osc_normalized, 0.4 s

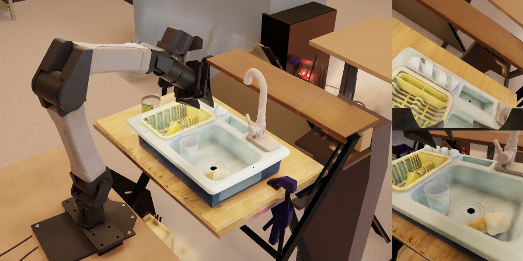R 381 53 151, 76 7 -65, 39 -85 36, 43. Camera -317 -825 826, 50 66 -56, 80 -61 0

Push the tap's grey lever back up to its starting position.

[0.135, -0.305, 0.017, -0.154, -0.421, -0.364, -0.22]
